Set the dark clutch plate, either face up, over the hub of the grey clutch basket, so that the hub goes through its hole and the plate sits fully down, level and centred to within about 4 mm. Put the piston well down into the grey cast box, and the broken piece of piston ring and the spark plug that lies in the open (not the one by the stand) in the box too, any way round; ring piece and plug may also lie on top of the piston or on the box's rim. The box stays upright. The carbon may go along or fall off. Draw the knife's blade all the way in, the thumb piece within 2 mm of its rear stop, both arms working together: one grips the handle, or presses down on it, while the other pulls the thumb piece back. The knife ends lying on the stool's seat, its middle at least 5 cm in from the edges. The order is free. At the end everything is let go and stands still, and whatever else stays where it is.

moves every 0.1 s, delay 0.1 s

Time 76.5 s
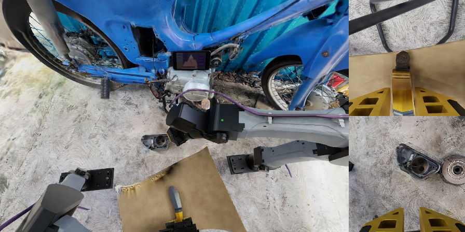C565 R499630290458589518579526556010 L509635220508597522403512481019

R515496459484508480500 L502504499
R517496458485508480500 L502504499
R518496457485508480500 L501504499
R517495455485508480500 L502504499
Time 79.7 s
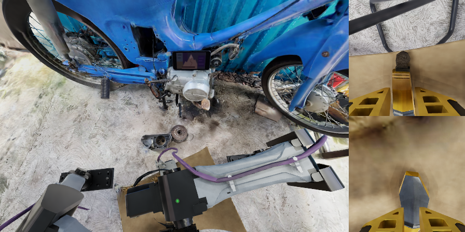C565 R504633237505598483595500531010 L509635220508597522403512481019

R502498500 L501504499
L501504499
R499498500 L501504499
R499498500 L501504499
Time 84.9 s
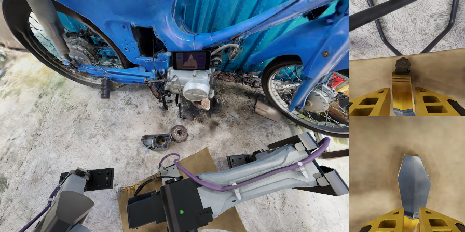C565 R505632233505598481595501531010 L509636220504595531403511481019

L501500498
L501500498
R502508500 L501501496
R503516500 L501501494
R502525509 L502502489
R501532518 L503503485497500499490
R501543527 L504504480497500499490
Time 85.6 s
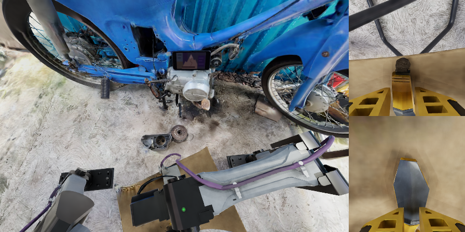C565 R506634233503598480595503531010 L509636220504595531402511481019

R501546528503499497500 L505504479496500498490
R498549542509498496500 L506504474495500498490
R496553556514499495500 L507504468493500496490
R497553556517499494500 L507504468493500496490
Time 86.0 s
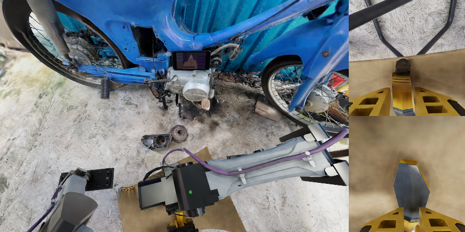C565 R506634233499594467595511530010 L509636220502595532402508481019

R498552555521500494500 L507503468492500495490
R498552552524500494500 L507503468492500495490
R499552550525500494500 L507503468492500494490
R499552550525501494500 L507503468492500494490
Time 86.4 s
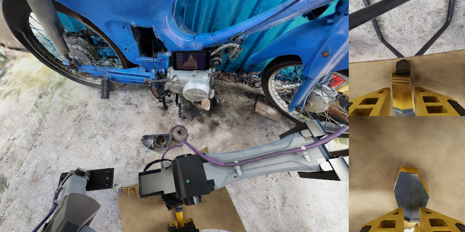C565 R505634234499593462594513531010 L509636220501595533402507481019

R497556565526501495500 L508503463490500494490
R497556564526501494500 L508503463490500494490
R497556564527501494500 L508503463490500494490
R498554560528501494500 L508503463490500493490
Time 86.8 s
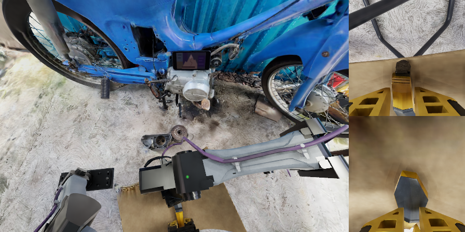C565 R505634236499592460594514531010 L509636220500594533402507481019

R500500500500500500500 L500500500500500500490
R500500500500500500500 L500500500
R500502502
R499502503 L500500498
R499492501505499496500
R500482499509497491500 L500500498
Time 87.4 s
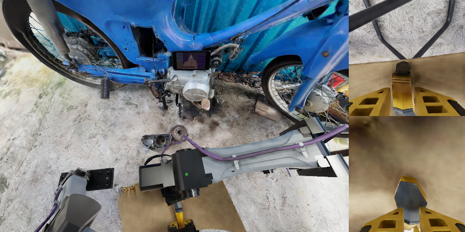C565 R505634237499592460594514530010 L509636219501594533402507481019

R500481496510499492500 L500500498
R507484491508500495500
R515489491507502495500
R511490493506503497500
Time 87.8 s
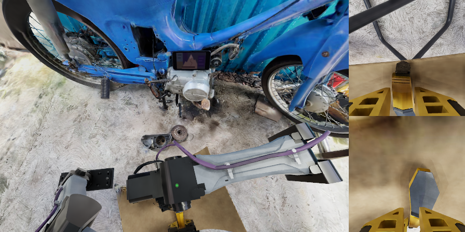C565 R503631235503595468594507532010 L509636219501595533402508480019

R506488494504503499500
R504489494503503501500
R504491493503502502500
R504492493503502502500
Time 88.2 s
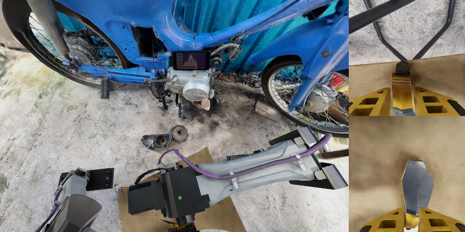C565 R504631233505596473595504530010 L510636219501595532402508480019

R503491495
R501491497
R501491499
R501490498
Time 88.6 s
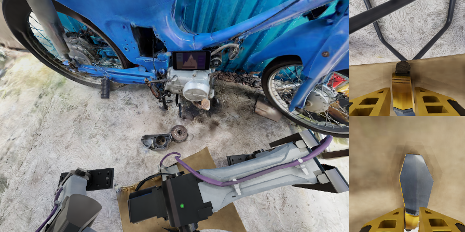C565 R505632232505597475596503529010 L510636219501595532402508480019

R501490498
R501490498
R501490498
R501490498
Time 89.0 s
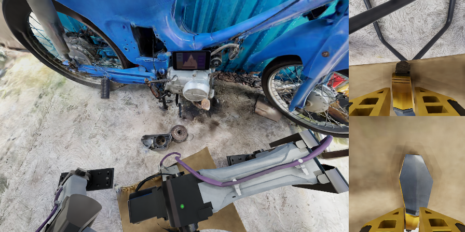C565 R505632232505597476596502529010 L510636219501595532402508480019

R501491499
R500491500
R500494500
R500497500
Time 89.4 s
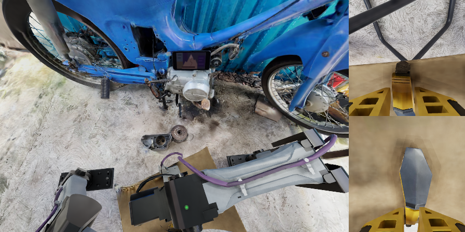C565 R505630232503597475596505529010 L510636219501595532402508480019

hold
hold
hold
hold
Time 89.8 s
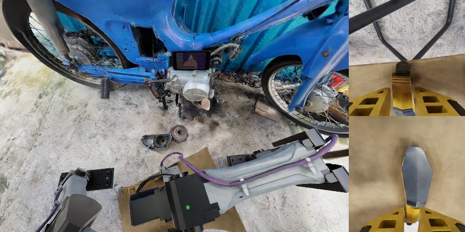C565 R505629232502597475596505529010 L510636219501595532402508481019

hold
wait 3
R499515504 L499500499
R498530508 L500500498
R498530508
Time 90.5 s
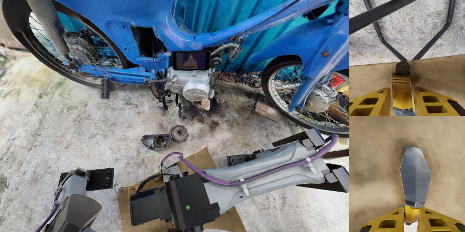C565 R506630232503597475596504529010 L510636219501595532402508481019

R495532516504500499500 L503502490496500498490
R491533525508501498500 L506503482492501496490
R491544535512502496500 L509504473489502495490
R493546536513503495500 L510504470487502494490
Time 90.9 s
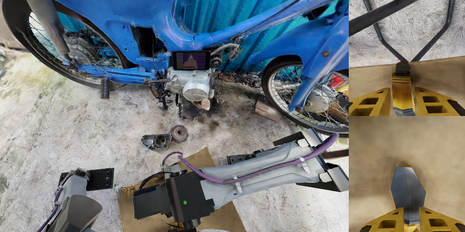C565 R506634234504597476596503528010 L510636218501595532402507481019

R497553544517503492500 L513504460483503492490
R500560555522502490500 L516503449479504491490
R500560554522502490500 L516503450479504491490
R501559551521502490500 L516503450479504491490
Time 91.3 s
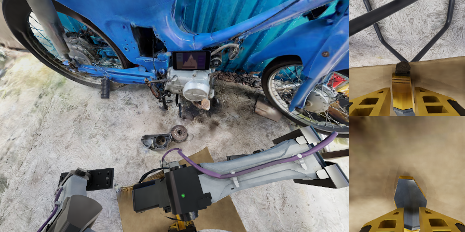C565 R505634236503597476596504526010 L510636218501595532402507481019

R500500500500500500500 L500500500500500500490
R500500500 L500500500
L500500498
R499502502 L500500498
R501491497496498499500 L500500498
R502480493492496498500 L500500498
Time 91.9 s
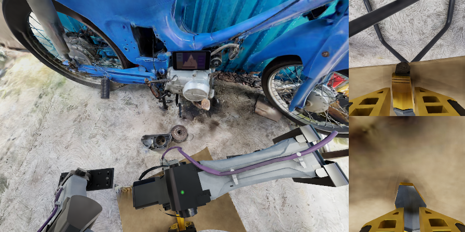C565 R505634237503597476597504526010 L510636218501595532402508481019

R505482482490497496500 L500500498
R510491474489498495500
R514503472490499492500
R513506475491499493500
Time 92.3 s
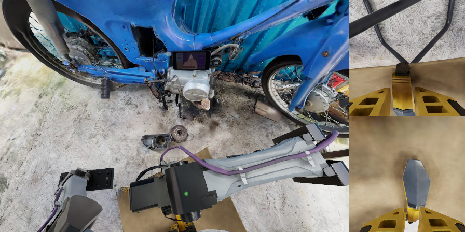C565 R504628233502595470596507527010 L510636218501595532402507481019

R511508478493500494500
R509510481494501494500
R508512482495501495500
R506511483496501496500
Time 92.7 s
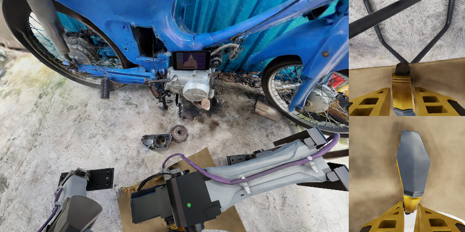C565 R507628228505594466596505528010 L510636218501595532402507481019

R504511484496501497500
R501510486496502498500
R501512488496501498500
R501514488496501498500
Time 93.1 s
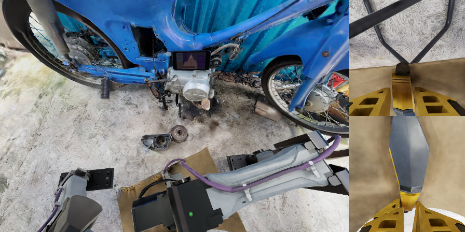C565 R508629225507594465596503527010 L510636218501595532402507481019

R501513489496501499500
R500511490497501499500
R500508492497500499500
R499506493497500499500
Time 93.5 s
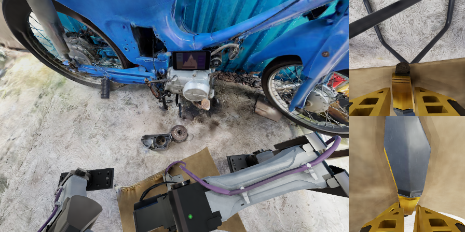C565 R509631224507593465596502526010 L510636218501595532402507481019

R499506494497500499500
R499506494497500499500
R500506494497500499500
R501506496
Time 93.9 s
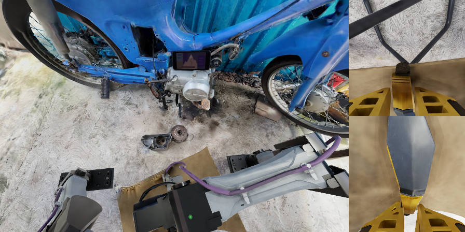C565 R508631223507593464596503526010 L510636218501595532402507481019

R501505497
R500503499
R500503500
R500503500
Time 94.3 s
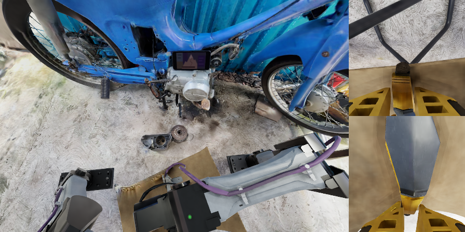C565 R508632222507592462596504526010 L510636218501595532402507481019

R500503501
R500503501
R500502501
R500502501
R500502501
R500502501
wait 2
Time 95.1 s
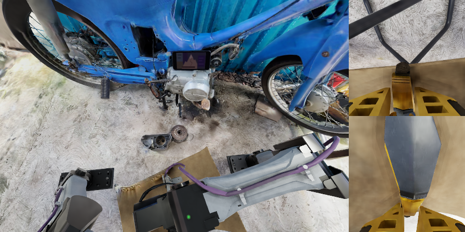C565 R508632222507592462597503526010 L510636218501595532402507481019

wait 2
R500513501 L500500499
R500527502 L501500498
R501531516505501498500 L504501487495501498490
R501535530510502495500 L508503476491502496490
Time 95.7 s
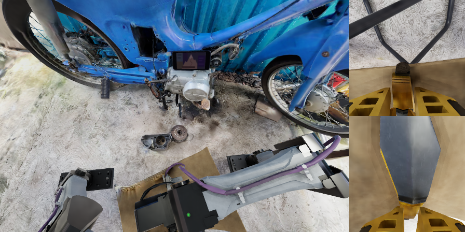C565 R509633222507591460597504525010 L510636217501595532402507482019

R502541543516503492500 L511504465486503493490
R504543545518503491500 L512504463485503493490
R501545559523503492500 L516503450480504491490
R501545559525503492500 L516503451480504491490
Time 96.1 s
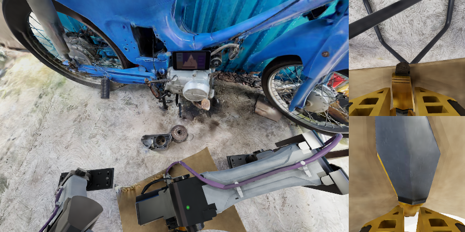C565 R509633222507589455597504524010 L510636217501595532402507482019

R501545558526503493500 L516503451481504491490
R501545558527503493500 L516503451481504491490
R501545558528503494500 L516503451481504491490
R501545558528503494500 L516503451481504491490
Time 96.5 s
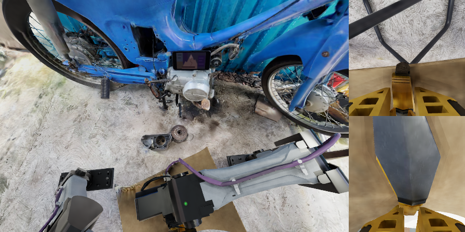C565 R509633222508588453597504524010 L510636217501595532402507482019

R501545558528503494500 L516503451481504491490
R501545558528503494500 L516503451481504491490
R501545558528503494500 L516503451480504491490
R501545558528503494500 L516503451481504491490
R501545558528503494500 L516503451481504491490
R501545558528503494500 L516503451481504491490
R501545558528503494500 L516503451481504491490
R501545558528503494500 L516503451480504491490
R500500500500500500500 L500500500500500500490
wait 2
R499502502 L500500498
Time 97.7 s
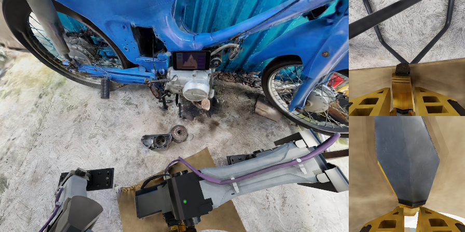C565 R508633223508588453597504524010 L510636217501595532402507482019

R499498505504499501500 L500500498
R498493508508498502500 L500500497
R498494509512498503500 L500500498
R498494508515498504500 L500500498
R501498504514499503500 L500500498
R502501502513500502500 L500501498
